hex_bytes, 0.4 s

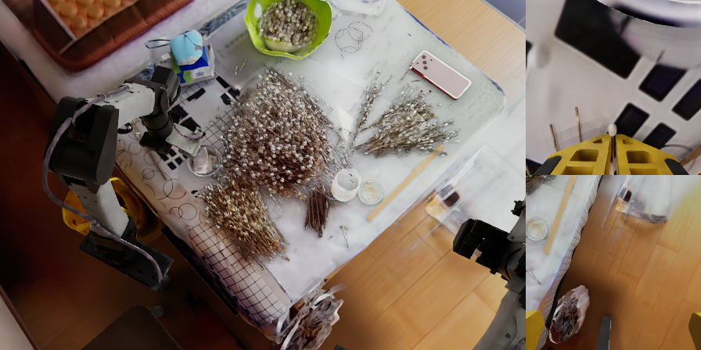R 397 779 172, 19 90 39, 89 1 -45, 94. L -243 1075 506, -1 100 -2, -33 -2 -94, 1. Camera 1088, 0 93 37, 100 0 0

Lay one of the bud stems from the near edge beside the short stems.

8008008008008008000007FD7FE7FE8087FE800D51
